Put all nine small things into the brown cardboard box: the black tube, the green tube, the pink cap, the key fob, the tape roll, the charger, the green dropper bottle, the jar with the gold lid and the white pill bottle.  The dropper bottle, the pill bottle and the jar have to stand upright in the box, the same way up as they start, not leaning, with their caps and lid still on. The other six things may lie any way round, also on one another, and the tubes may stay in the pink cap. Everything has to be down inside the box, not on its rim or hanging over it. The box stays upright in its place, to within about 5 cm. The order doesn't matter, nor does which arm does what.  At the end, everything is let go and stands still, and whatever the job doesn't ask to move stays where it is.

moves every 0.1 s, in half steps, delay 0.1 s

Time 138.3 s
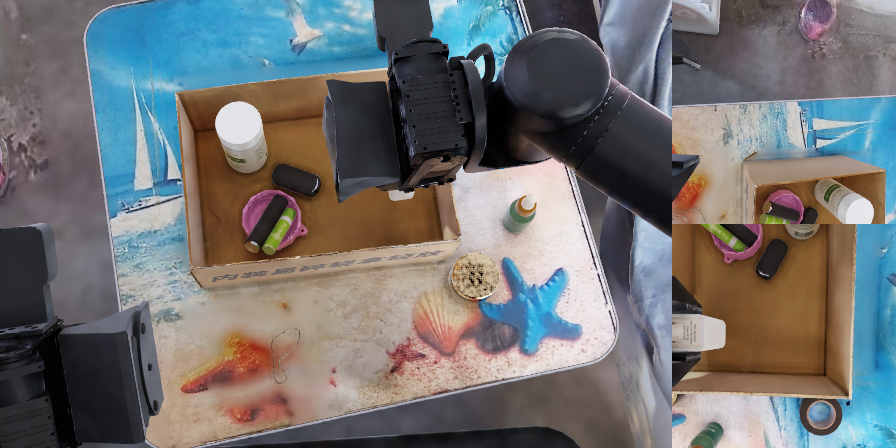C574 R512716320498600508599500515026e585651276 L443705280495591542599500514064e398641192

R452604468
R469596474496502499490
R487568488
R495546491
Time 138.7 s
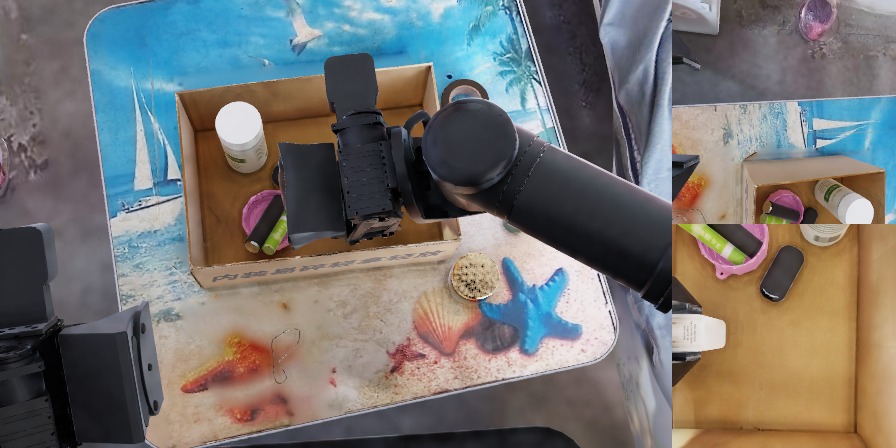C574 R506733316500600508599499513026e577655274 L443705280495591542599500514064e398641192

R495526495e495494507
R496514498e499490510
R500504502
R501502504
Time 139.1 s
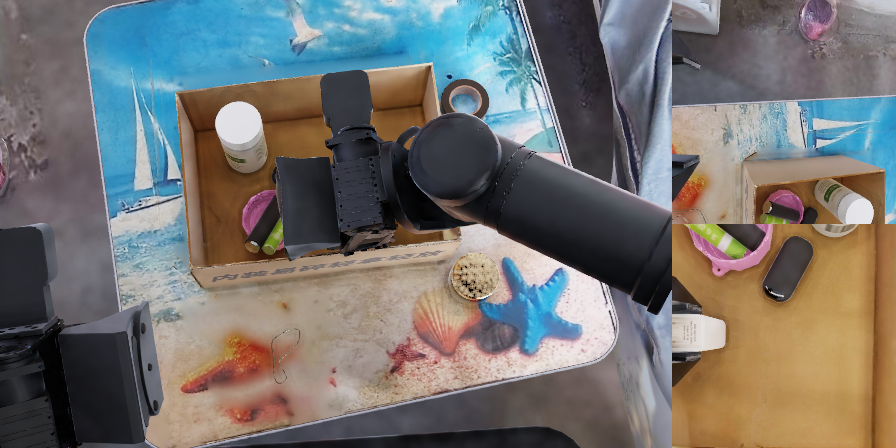C574 R505738315500600507599499513026e575654274 L443705280495591542599500514064e398641192

hold
hold
hold
hold
hold
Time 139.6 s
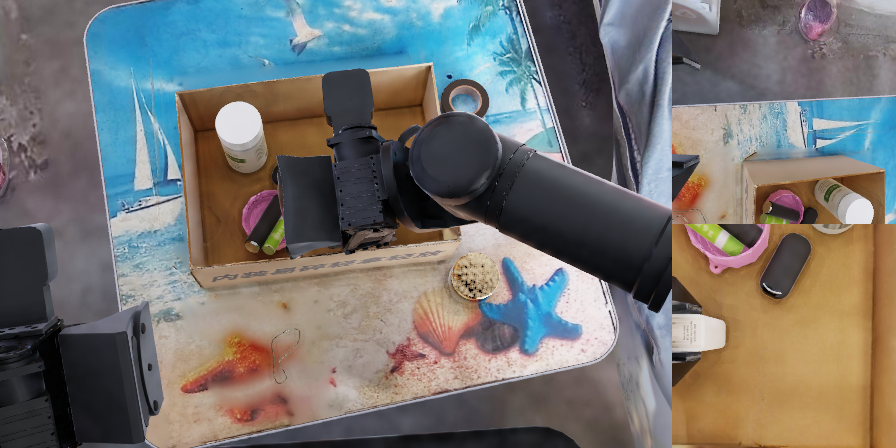C574 R505738315500600507599499513026e575654275 L443705280495591542599500514064e398641192

hold
R500500500500500500516
R500500500500500500516
R500482500500500500513
R500464498
